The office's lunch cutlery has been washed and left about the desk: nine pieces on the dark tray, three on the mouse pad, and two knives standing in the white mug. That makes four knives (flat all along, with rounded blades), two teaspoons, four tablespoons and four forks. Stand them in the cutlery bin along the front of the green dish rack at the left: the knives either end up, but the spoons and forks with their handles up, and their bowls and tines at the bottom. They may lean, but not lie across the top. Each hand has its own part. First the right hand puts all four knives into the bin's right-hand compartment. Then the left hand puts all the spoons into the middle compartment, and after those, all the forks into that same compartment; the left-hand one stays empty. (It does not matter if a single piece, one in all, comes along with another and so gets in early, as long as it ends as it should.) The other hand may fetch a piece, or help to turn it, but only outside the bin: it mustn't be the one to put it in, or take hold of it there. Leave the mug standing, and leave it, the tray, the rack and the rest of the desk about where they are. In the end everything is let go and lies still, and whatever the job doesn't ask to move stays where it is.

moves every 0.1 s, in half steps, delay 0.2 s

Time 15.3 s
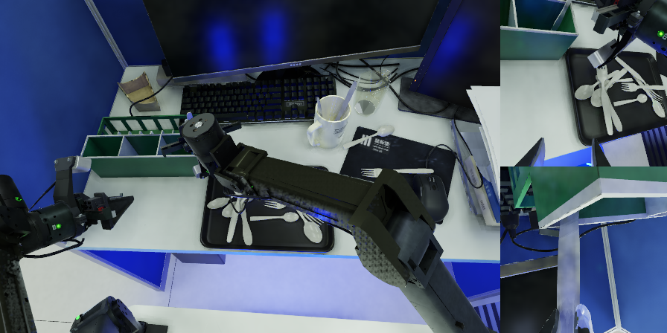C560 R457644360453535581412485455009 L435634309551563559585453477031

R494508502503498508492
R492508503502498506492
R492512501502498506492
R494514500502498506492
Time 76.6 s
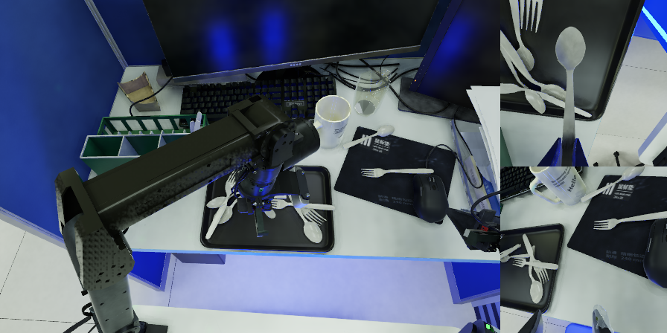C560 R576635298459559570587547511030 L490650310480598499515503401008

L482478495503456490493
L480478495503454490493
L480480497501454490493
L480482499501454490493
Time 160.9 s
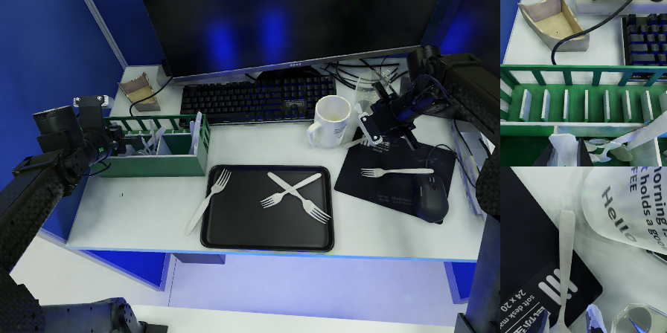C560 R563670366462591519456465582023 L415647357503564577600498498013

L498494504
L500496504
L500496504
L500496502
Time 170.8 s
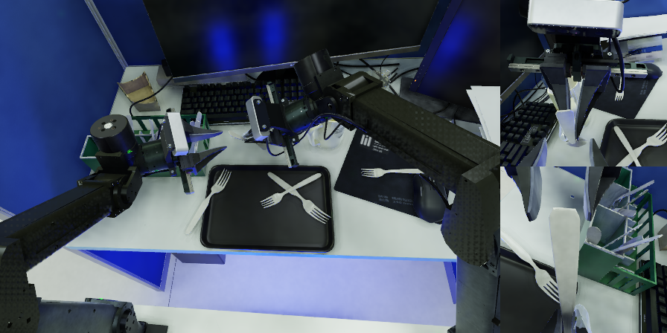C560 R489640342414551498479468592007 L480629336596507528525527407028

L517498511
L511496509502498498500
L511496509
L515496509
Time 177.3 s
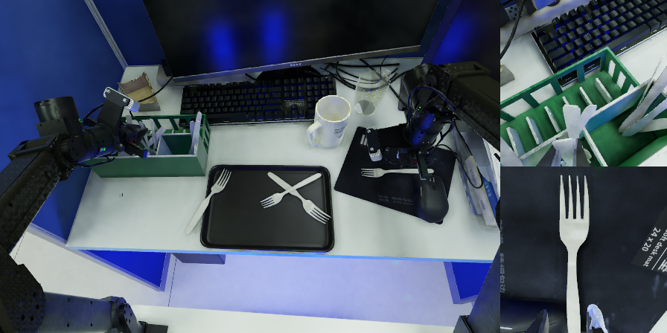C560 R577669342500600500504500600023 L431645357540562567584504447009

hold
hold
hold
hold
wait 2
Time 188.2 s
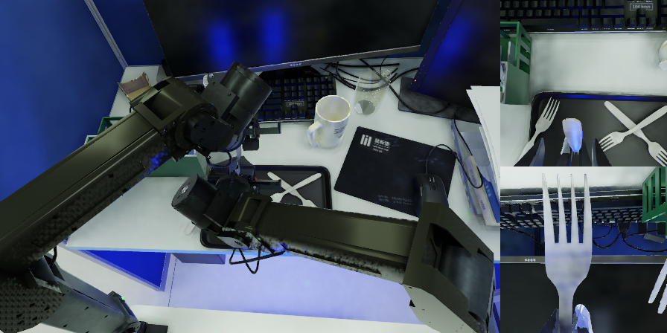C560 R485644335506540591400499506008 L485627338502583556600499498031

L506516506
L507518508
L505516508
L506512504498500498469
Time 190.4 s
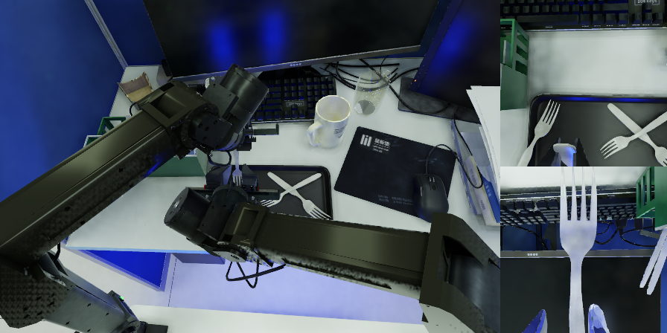C560 R485640327505541591400498506025 L483631341502584554600500496009

R548496501474508536505 L430478507507514514500
R550504497472508536500 L432476502503518512500
R548506493472510536500 L432474500501520510500
R547508489472510536500 L432474497498520506500
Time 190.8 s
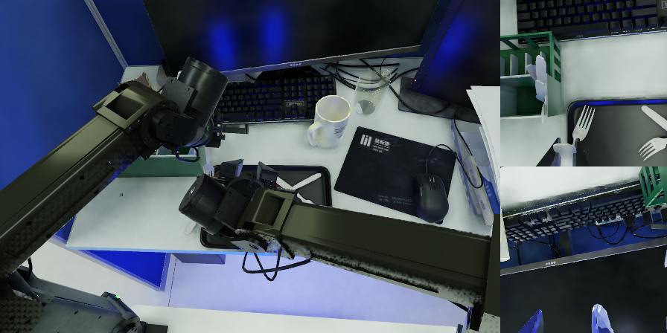C560 R493635327502550586403480514030 L469627342499582557599507491009

R547510487472512536500 L433476492496518504500
R545508487472514536500 L433478492494510500500
R545508485472514536500 L433480494496504498500
R545510483470516534500 L432480500500496496500
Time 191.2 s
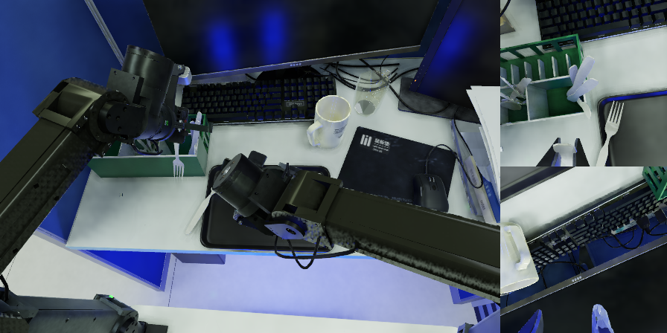C560 R503634326497562579411462526030 L456623342502583556598510482009

R543510483470516534500 L432482504502490494500
R543512481472518534500 L433486510505486492500
R543510479472518534500 L431488515509482491500
R541508479472520532500 L433488522515480491500
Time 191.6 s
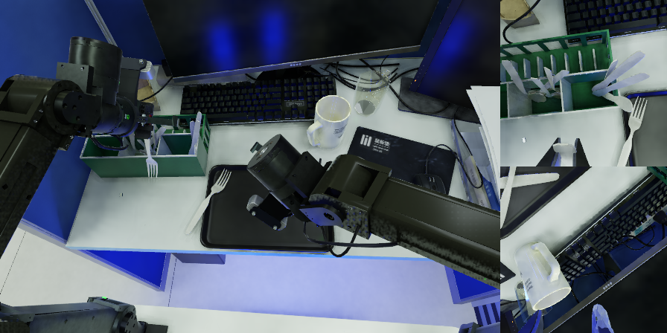C560 R512634325491571570425449542030 L442620343501584555599507488009

R539510479470520532500 L436490532519480491500
R539512479470522532500 L443490540525480490500
R539510477472522532500 L445490546527482488500
R537510478472524532500 L457486549529484488500
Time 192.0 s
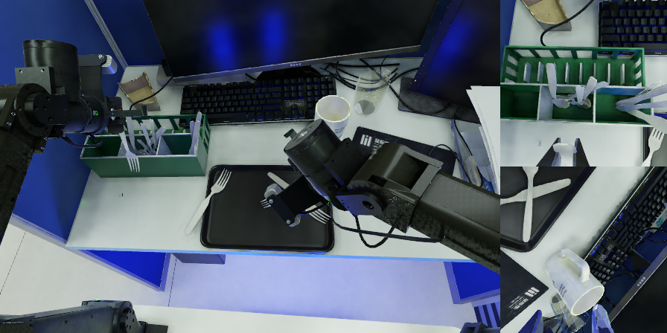C560 R521633322486578561444443559030 L428619346496579561600503503009

R534510476472524532500 L465486548529486490500
R534510476472524532500 L475492542525490490500
R534508476474524532500 L478496538524494492500
R533508478474526532500 L488510527516498495500
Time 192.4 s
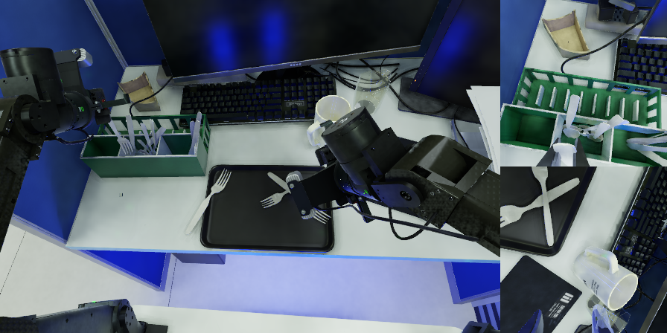C560 R529633320480582554466443575030 L419619353493570571599496514009

R530508476474526532500 L493524518512500497500
R528508476474526532500 L495538510508500497500
R528508476474526532500 L494544506506500498500
R528508476474526532500 L494546506506500500500
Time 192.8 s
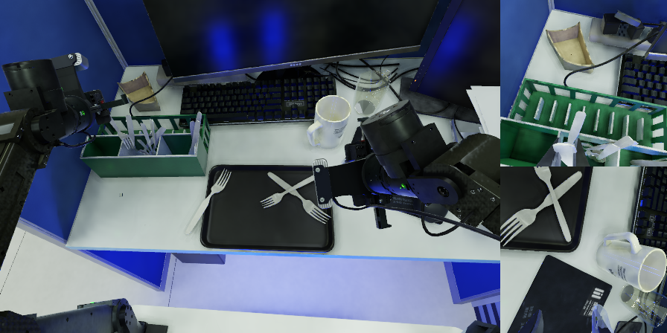C560 R538633317475584548491448585030 L416624357493565575598492516009

R528508474474528532500 L497550508508502499500
R526506474476528532500 L497548508508502499500
R526506476476528532500 L495544508506502500500
R524506476476528532500 L497538508506502502500
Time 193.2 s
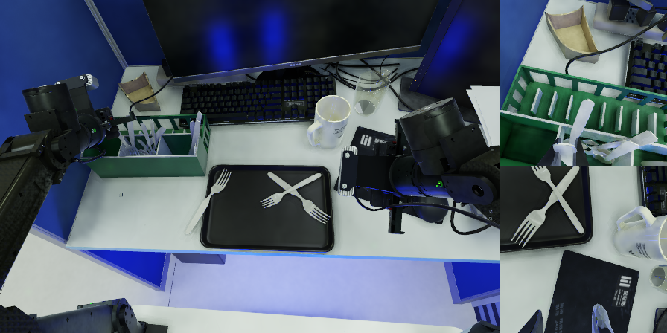C560 R545634315469584544516459590030 L415636356493565575598491516009

R522506476478528532500 L497538508506502502500
R522506476478528534500 L499518508506502502500
R522504476480528533500 L499502508
R520504477480528533500 L501492508
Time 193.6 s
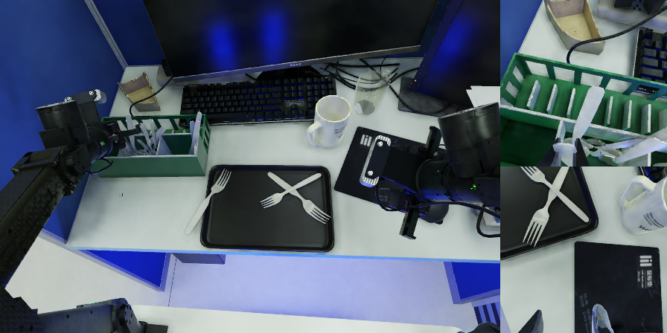C560 R552634312464583543540472587030 L414644356493565576598491516009

R521504479480530533500 L502494506
R519504479482530535500 L502496504
R519502477482530535500 L502496504
R519502479484530535500 L502496504
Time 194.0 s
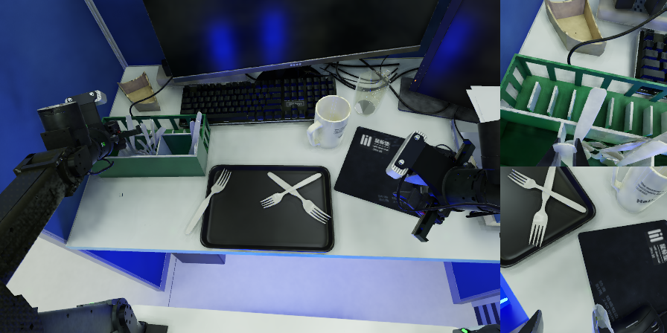C560 R558634309460580545562488578030 L414645357493564576598491516009

R519502479484530535500 L500498502
R517502479486530535500 L500498502
R515502479488528535500
R515502479488530535500
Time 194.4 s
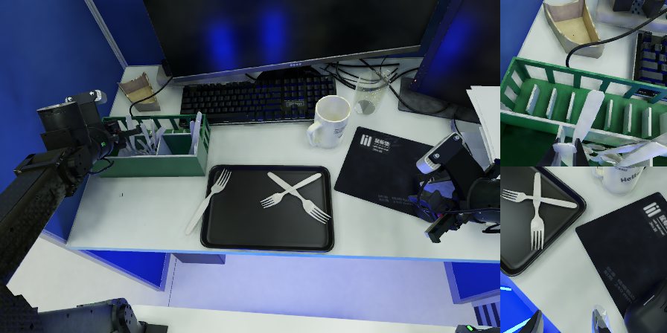C560 R565634306457576549578504562030 L414644357494563577598491515009

R515500481490530535500
R515500481492530537500
R515500481492530537500
R501500488494516526500
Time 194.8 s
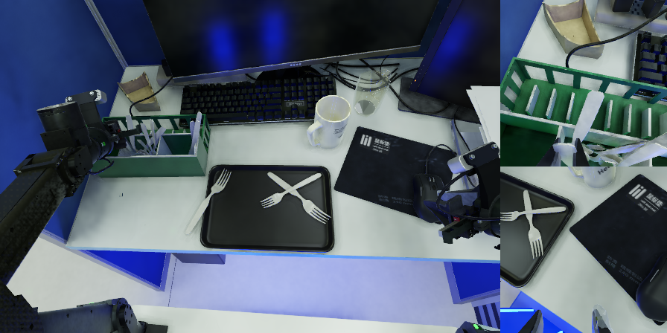C560 R570635303457571556588520543030 L414644357494563577598491515009

R499500490496514524500
R503500488498516526500
R505498488498518526500
R495498492499510520500
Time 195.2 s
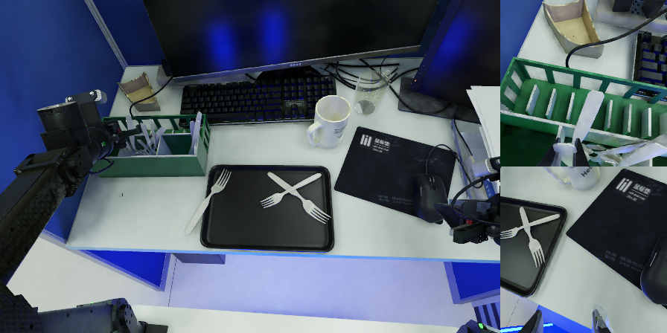C560 R573635301457567561591532528030 L414644357494563577598491515009

R493498492499508518500
R497498492499510520500
R501498492499514522500
R501498492499514522500
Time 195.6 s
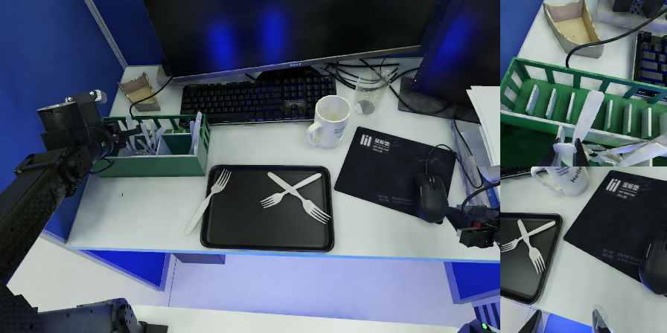C560 R576635299460564566590538519030 L414644357494563577598491515009

R496498494499508518500
R490496497501500514500
R486496499501496512500
R486496499501496510500
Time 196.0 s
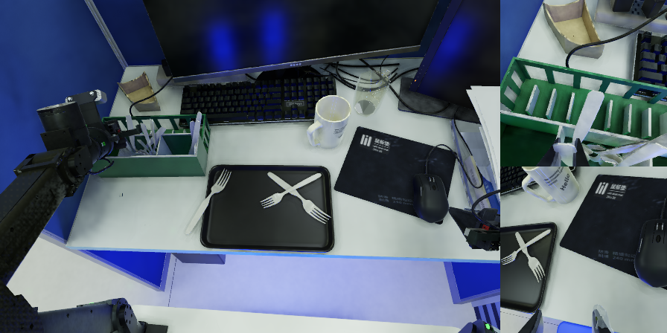C560 R578635298462562569589544510030 L414644357494563577598491515009

R488498499501496510500
R488498499501496510500
R492498501501496508500
R496498500
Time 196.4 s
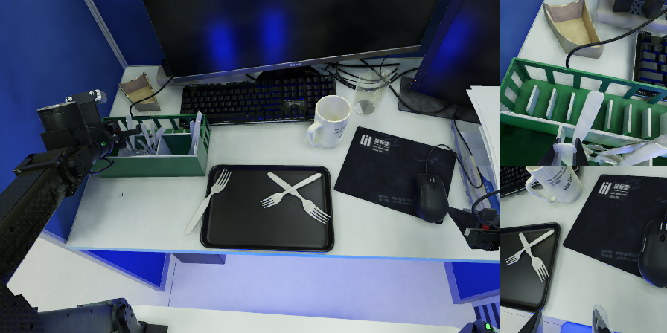C560 R577635298460560569588546510030 L414644357494563577598491515009

hold
hold
hold
hold
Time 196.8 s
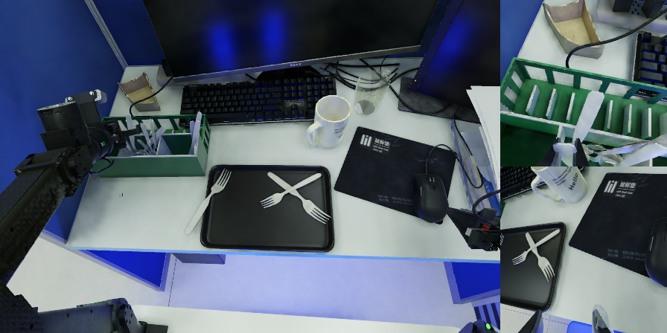C560 R576635298458559569587549511030 L414644357494563577598491515009

L500500500500500500521
L500500500500500500521
L502494494500500500513
L501488488
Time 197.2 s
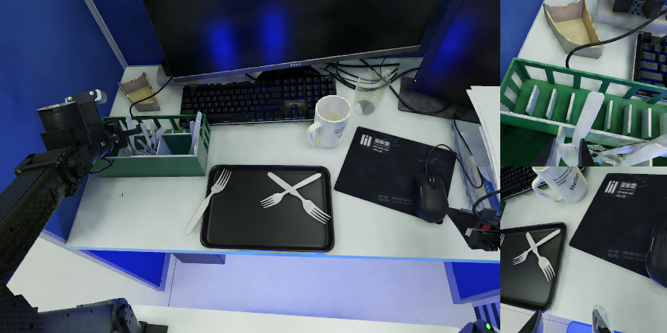C560 R576635298458559569587549511030 L414644357494563577598491515021

L502472476
L502462466
L507462453496502500500
L511468447494504500500
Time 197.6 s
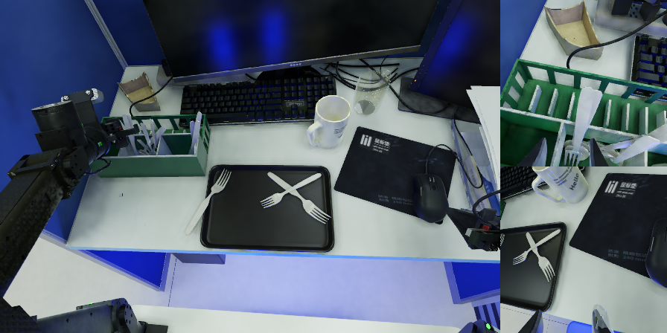C560 R576635298458559569587549511030 L414640355493562578598491515028

L524494442490510501500
L534514444488516503500
L544536443484520503500
L548544443484522505500
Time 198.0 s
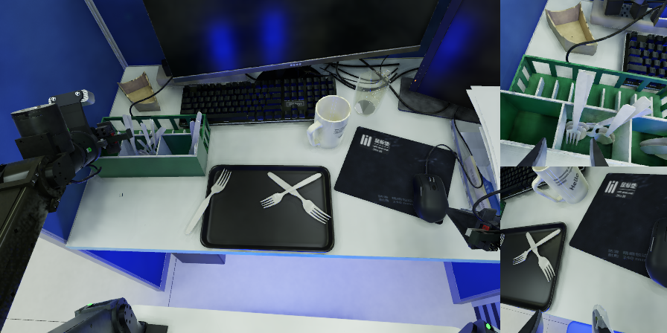C560 R576635298458559569587549511030 L417634346495563577599492512028

L546546443484524505500
L544546445484524505500
L546548445484524505500
L546548445484522505500
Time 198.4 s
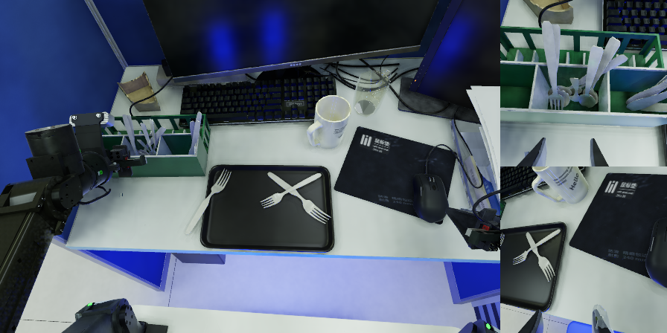C560 R576635298458559569587549511030 L425640337504569572600496499028

L544548445484522505500
L542550445484522505500
L540552445484522507500
L540552445484522507500
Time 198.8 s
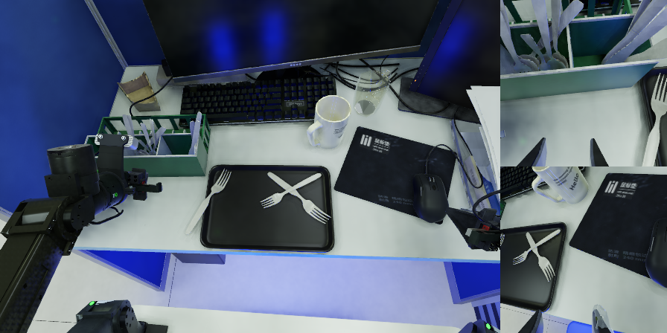C560 R576635298458559569587549511030 L434648328512574566599498484028

L539550447484522507500
L539552447484520507500
L535550452484518507500
L527544458486516507500
